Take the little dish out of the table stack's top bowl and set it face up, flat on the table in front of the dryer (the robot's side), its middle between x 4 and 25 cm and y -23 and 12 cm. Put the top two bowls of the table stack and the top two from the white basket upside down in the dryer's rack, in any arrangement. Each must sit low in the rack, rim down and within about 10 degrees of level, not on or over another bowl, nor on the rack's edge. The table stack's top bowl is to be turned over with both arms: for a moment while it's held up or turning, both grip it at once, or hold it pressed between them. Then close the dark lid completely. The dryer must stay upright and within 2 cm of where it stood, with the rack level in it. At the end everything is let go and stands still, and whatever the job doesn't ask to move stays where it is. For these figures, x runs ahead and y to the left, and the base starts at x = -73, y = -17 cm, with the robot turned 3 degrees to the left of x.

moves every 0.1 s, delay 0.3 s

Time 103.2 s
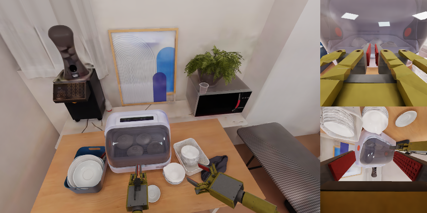C541 R533676337435541564431503428081e643635225 L469697355491519598600499509010e413648245 E500541

L482484479496509500529
L489492488498506501513
L494498497e495498492
L498499500e503499494
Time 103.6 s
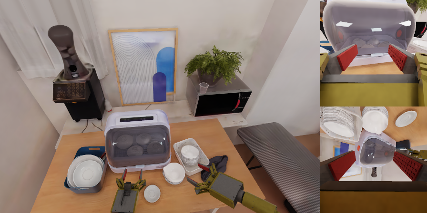C541 R533676337435541564431503428081e643635225 L463689345507525596600499493076e393650227 E500541

L498499501
L499499501
L499499501
hold
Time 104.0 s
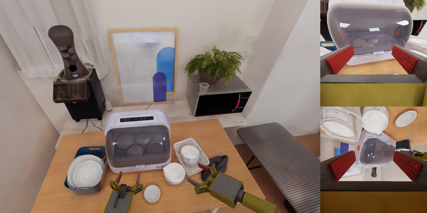C541 R533676337435541564431503428081e643635225 L461688343511527596599499489083e387648223 E500541

hold
hold
hold
hold
hold
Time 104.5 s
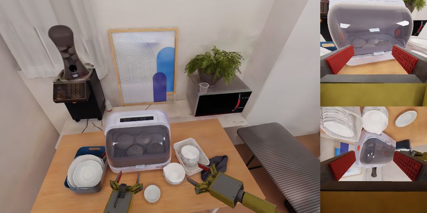C541 R533676337435541564431503428081e643635225 L461688343510526596599500489083e387648223 E500541

hold
hold
hold
hold
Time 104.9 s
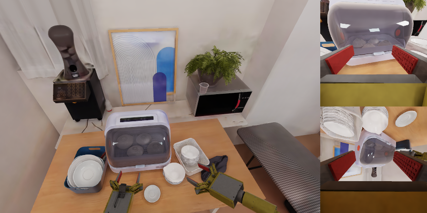C541 R533676337435541564431503428081e643635225 L461688343510526596599500489083e387648223 E500541

hold
hold
hold
hold
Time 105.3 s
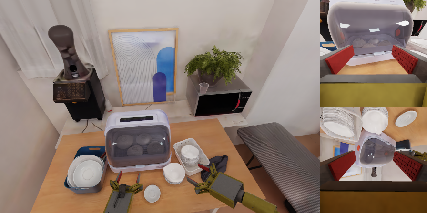C541 R533676337435541564431503428081e643635225 L461688343510526596599500489083e387648223 E500541

done
